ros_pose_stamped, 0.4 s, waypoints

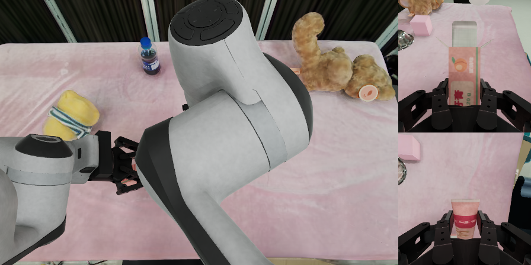R 349 -49 300, 1 -16 -99, -98 -18 2, 35. L 338 122 134, 15 -79 -60, -98 -18 -1, 42. Camera 145 5 832, 38 0 -92, 4 -100 1
right_pose: {position: {x: 0.3487, y: -0.0488, z: 0.3003}, orientation: {x: 0.766, y: -0.638, z: 0.055, w: 0.058}}
right_gripper: {position: 0.0349}
left_pose: {position: {x: 0.3378, y: 0.1215, z: 0.1342}, orientation: {x: 0.684, y: -0.574, z: 0.349, w: 0.284}}
left_gripper: {position: 0.0423}

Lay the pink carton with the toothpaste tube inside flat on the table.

right_pose: {position: {x: 0.3585, y: -0.0259, z: 0.2800}, orientation: {x: 0.760, y: -0.639, z: 0.089, w: 0.078}}
right_gripper: {position: 0.0000}
left_pose: {position: {x: 0.3334, y: 0.1174, z: 0.1375}, orientation: {x: 0.680, y: -0.572, z: 0.351, w: 0.294}}
left_gripper: {position: 0.0419}
